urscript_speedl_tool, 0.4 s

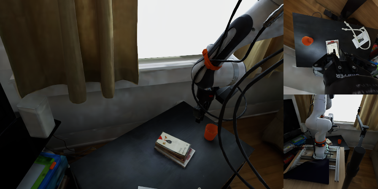R 303 580 600, 2 99 -14, -69 -9 -72, 25. Camera 863, 3 60 80, 100 -6 0

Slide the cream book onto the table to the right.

speedl(in_tool([-0.049, -0.054, 0.098, -0.06, -0.05, -0.07]), a=5)
rq_move(200)
